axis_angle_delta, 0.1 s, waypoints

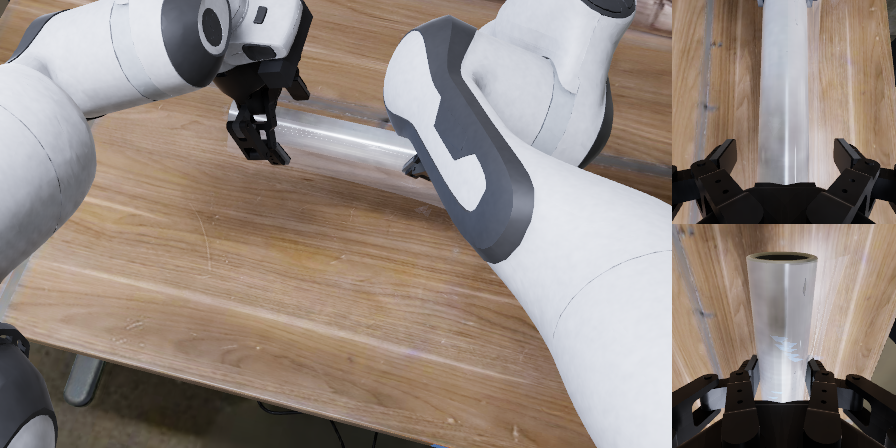R 572 -12 259, 0 34 -94, -100 1 0, 38. L 572 143 249, 0 -40 -92, -100 -1 1, 85. Camera 115 -26 1042, 40 10 -91, 24 -97 0

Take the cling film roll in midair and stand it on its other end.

right position: -0.1 0.1 0.2; rotation: 0.26 -0.30 0.92 0.5; gripper: 0.0
left position: 0.0 0.0 0.0; rotation: 0.66 -0.65 0.38 0.6
